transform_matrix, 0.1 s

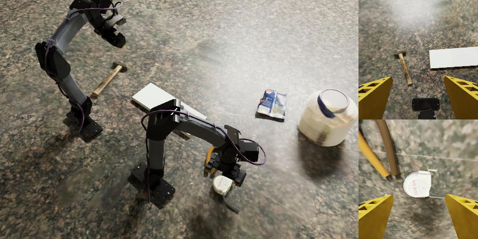R 184 -450 76, 2 -2 -100, 19 -98 2, 93. L 280 273 310, 47 0 -88, -2 -100 -1, 93. Camera -401 -739 1172, 48 43 -77, 68 -74 0
right matrix: 0.981 0.193 0.024 0.184 0.194 -0.981 -0.019 -0.450 0.020 0.023 -1.000 0.076; gripper: 0.093
left matrix: 0.883 -0.016 0.469 0.280 -0.019 -1.000 0.002 0.273 0.469 -0.011 -0.883 0.310; gripper: 0.093

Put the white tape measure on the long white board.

right matrix: 0.981 0.195 0.008 0.181 0.195 -0.981 -0.008 -0.449 0.006 0.009 -1.000 0.074
